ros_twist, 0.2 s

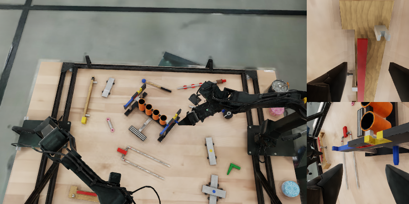R 41 -99 132, -26 77 -59, 53 -40 -75, 47. L -263 193 45, 3 26 -96, -99 11 0, 48. Camera -305 29 1070, 42 0 -91, 3 -100 2

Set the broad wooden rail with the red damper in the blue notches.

right_twist: {linear: {x: 0.000, y: 0.000, z: 0.000}, angular: {x: 0.00, y: 0.00, z: 0.00}}
right_gripper: {position: 0.047}
left_twist: {linear: {x: 0.006, y: 0.017, z: -0.076}, angular: {x: 0.00, y: 0.00, z: 0.00}}
left_gripper: {position: 0.048}
